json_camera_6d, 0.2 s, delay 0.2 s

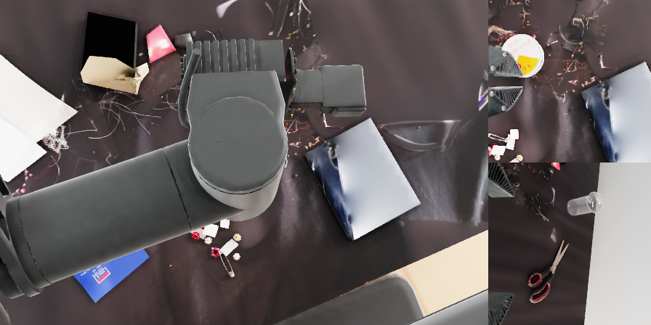R 290 -168 686, -47 -51 72, 82 -56 14, 108. L -7 -31 823, 0 21 98, 5 98 -21, 15. Camera 850, 0 -21 -98
{"right": {"position": [0.290, -0.168, 0.686], "rotation": [-0.330, -0.655, -0.680, 0.816, -0.559, 0.143], "gripper": 0.108}, "left": {"position": [-0.007, -0.031, 0.823], "rotation": [0.999, -0.051, 0.013, 0.053, 0.977, -0.208], "gripper": 0.015}}

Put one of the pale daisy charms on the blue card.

{"right": {"position": [0.290, -0.168, 0.686], "rotation": [-0.330, -0.655, -0.680, 0.816, -0.559, 0.143], "gripper": 0.108}, "left": {"position": [0.000, 0.027, 0.812], "rotation": [0.999, -0.045, 0.012, 0.047, 0.976, -0.211], "gripper": 0.016}}
